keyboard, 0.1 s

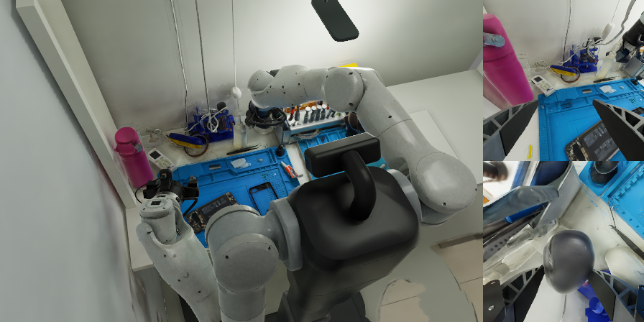R 52 1088 897, -6 94 34, -59 24 -77, 60. L -188 990 577, 2 58 81, 100 -5 0, 80. Camera 1168, 0 84 54, 100 0 0

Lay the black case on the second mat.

R> d1 r4 s3 q1 x41
